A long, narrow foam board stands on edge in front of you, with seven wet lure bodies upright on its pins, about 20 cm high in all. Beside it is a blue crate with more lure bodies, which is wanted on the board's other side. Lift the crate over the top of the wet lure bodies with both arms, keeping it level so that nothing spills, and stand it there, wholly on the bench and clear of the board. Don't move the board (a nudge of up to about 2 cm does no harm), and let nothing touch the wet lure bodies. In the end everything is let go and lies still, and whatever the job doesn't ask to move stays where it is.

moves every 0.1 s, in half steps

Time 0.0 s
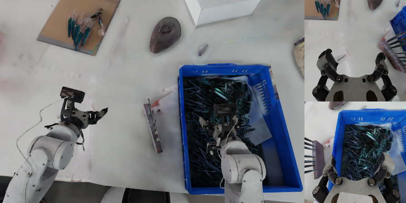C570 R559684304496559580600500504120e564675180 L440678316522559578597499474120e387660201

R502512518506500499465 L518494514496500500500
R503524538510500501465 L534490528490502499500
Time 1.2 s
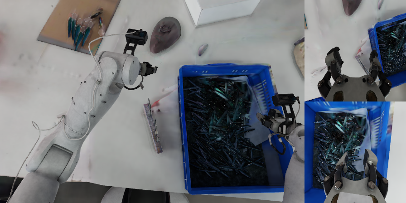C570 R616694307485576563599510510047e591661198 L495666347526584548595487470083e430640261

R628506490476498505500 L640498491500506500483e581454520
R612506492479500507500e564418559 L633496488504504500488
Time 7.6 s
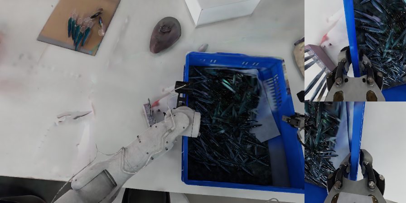C570 R638698304485587547598517500021e607642209 L535698315524586544597483480021e457651243

R518404514508512497490 L516410548506510497490
R520382514510514497490 L519388560506514497490
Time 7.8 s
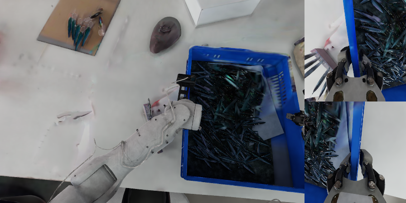C570 R638690304487587548598517496021e608640208 L536691320526587543596484476021e457646247

R520368514508516497490 L522374568506514497490
R518360516510516497490e528448495 L523366572506514497490
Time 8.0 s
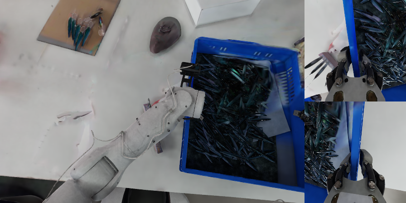C570 R639680305490587548598517490021e610637207 L538680326528587542594484471021e459639252

R514358516510514497490e528442495 L521364570506514497490e511394561
R494364519508512497490 L498370565506512497490e493400557
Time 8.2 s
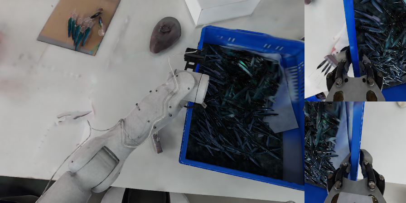C570 R640668305493587549597516485021e612632207 L540669331531587539593482467021e460629258

R473368527508510499490 L476370567508512499490
R442388535508506499490 L441390562508506499490
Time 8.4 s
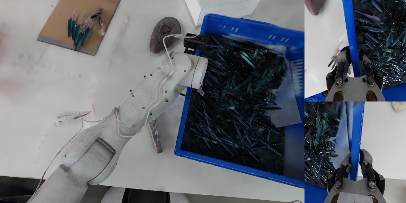C570 R635658308495587549597517482021e612630209 L536658337532586539591483463021e458623262

R418404538508502499490e506470513 L415408549506500497490
R400438540508496497490e503478512 L391442533506496497490
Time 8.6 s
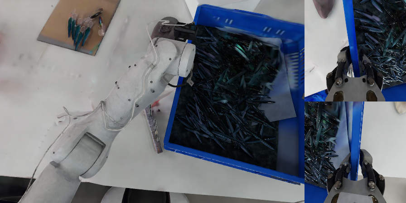C570 R625652311494587550597517481021e612628211 L526652340532586539591483463021e451622265

R396456539508492497490 L384462520506494497490e387516530
R392470541508490497490 L380478511504492498490e380514521
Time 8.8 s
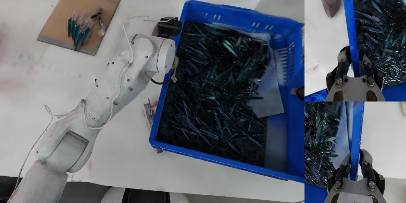C570 R614651315493586550597517484020e612628213 L514650341532586540592482466022e440624267

R390476542506490499490 L376482509506490501490
R392474541506490499490e488492534 L378484507506490499490
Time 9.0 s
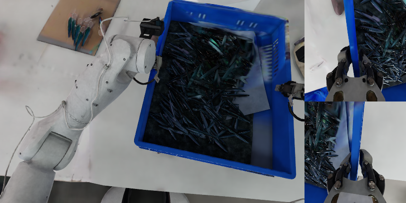C570 R602651318492587549598517488020e610628217 L501650341529586541594483469021e429626268

R392474539508492499490 L380484507504492498490
R390474540508492499490 L378482507506492499490
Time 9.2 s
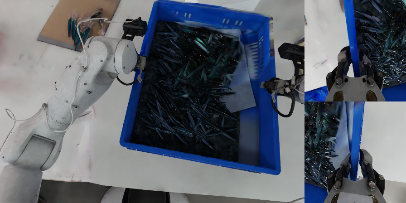C570 R590651321490586549598517491020e608629221 L489650342529586542594483472021e418627267

R388474542508490499490 L376482505506490499490
R388474540506490499490e474484552 L375484503504490500490
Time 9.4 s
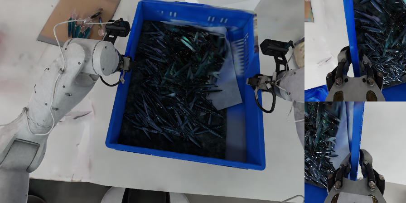C570 R578651324488586549598517494020e605629226 L476651341527586543595483475021e408627265

R386474540506490499490e472478552 L376482505504490500490
R386472540508490499490 L376480505506490499490e405480465
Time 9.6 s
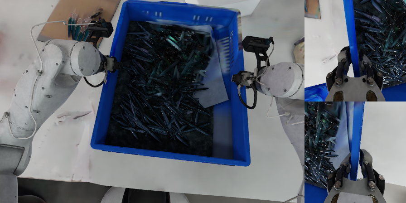C570 R566651327487587548599516497020e601627231 L464651341525586544596483478021e398627261

R386472542508490499490 L376482505506490497490e406476459
R384476540506490499490 L375482503504490500490
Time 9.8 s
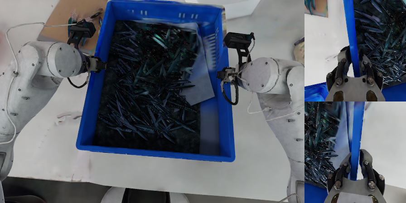C570 R554651331485586548599516501020e596627237 L451651341524586545597483481021e389625257

R384476540506492501490e450472556 L375482503504490500490
R384474538506492501490e450466552 L377480503506490499490
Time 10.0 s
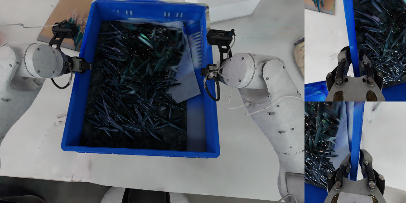C570 R541651334484586548599517504020e591625243 L438651340522586545597483484021e382624252

R386472538506490499490 L377482501506490499490e429468446
R386472538506490499490 L377482501506490499490e433460446
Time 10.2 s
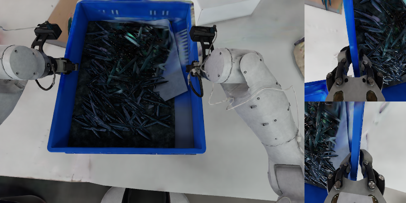C570 R529651337482586547598516508020e584623248 L426651340521586546598483487022e376621247

R382476537506492501490 L375480501506490501490
R384476536506492501490e427464543 L377482501506490499490
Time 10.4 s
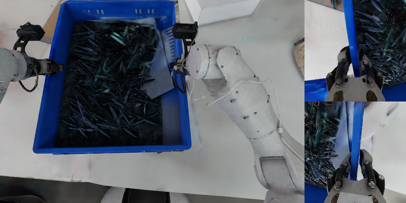C570 R517651339481586547598516511020e576621253 L414651339519586547598483490022e370618241

R383476534506492501490e422458540 L377482501504488500490
R385474534506492501490 L379480499504488500490
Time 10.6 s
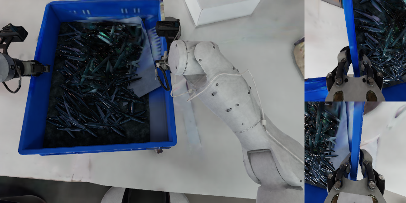C570 R505651342479586546598516514020e567618256 L402651338518586547598483494022e367616237

R382474537506492501490 L377480501506488499490e466464456
R379484531504492501490 L375490499506490499490e471464457
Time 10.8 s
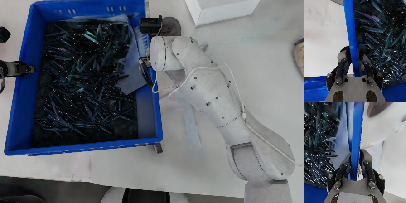C570 R493651345478586546597516517020e557616259 L390651338516586548598483497022e364613232

R380494525504494501490 L377500497504492500490
R392520507 L386526494
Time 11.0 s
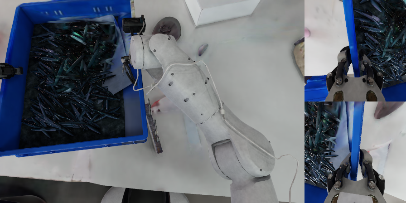C570 R481653346477586546597516519020e546615260 L378653337516586549599483498022e362611229

R403540494 L394546493
R426568475502506502490 L418572492502504500490
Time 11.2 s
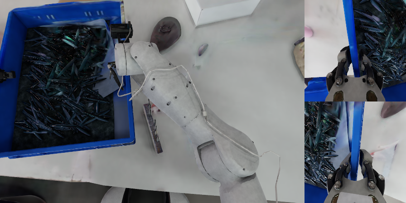C570 R471659344477585547597516518020e540618259 L369660336516585549598483497022e361611226

R447584462502508502490 L439586491502506500490
R470594453502510500490 L461596491502508500490
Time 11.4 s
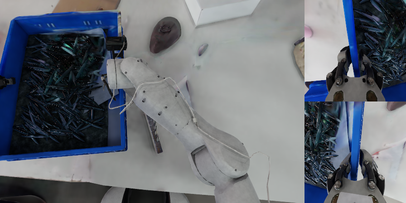C570 R467669339479585547598516515020e538624257 L364670335518585549598483494022e361613225

R482596450502512500490 L473598493502510500490
R486598449502512502490 L479598494502510500490
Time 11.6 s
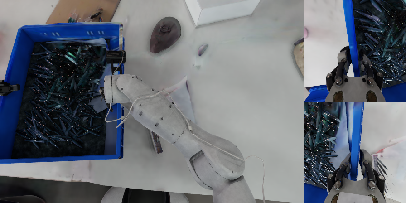C570 R465680334481586548598516510020e538632255 L362681333520585548598483490022e361616226

R488598451502512502490 L481598494502510500490
R488588455502510502490 L481588496502510500490
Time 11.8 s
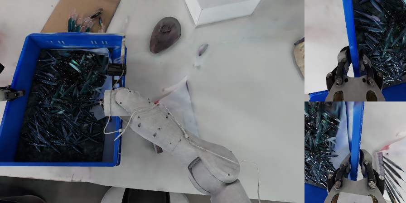C570 R463691328483586549599516506020e538639251 L361692332522585547597483485022e363620227

R487578459502510502490e484568456 L481578496502508500490
R490564471504508501490e481558458 L484564500502506500490
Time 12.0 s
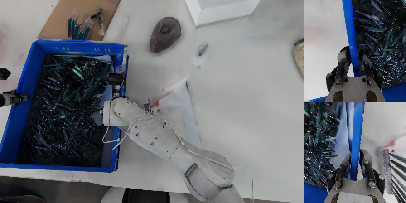C570 R462700323485586549599516503020e537646247 L360701331524586546597483481022e365624229

R491556479502508502490 L484554502
R495540493 L487540506502500500490
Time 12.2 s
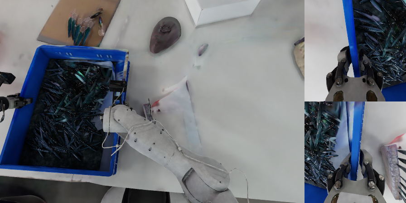C570 R462707320486586549599516501020e535650244 L359708330525586545596482480022e367627231

R496530502 L489530509
R499522510 L489520511
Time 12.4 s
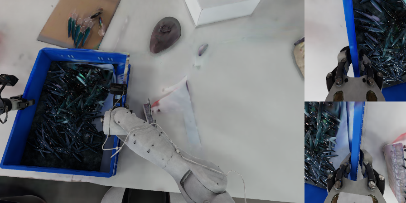C570 R462711319486586549599516500020e534652242 L359712330525586544596482480022e369629233

R499516512e483516480 L489514509
R499506512e484514482 L489504509
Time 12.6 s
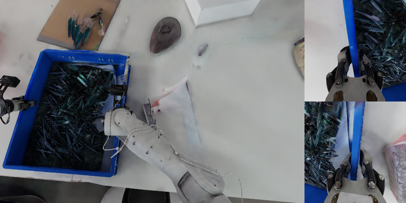C570 R461713320486586550599515501020e532653240 L359715330525586545596482480022e370630234

R499504508 L489500509
R499500510 L491498509
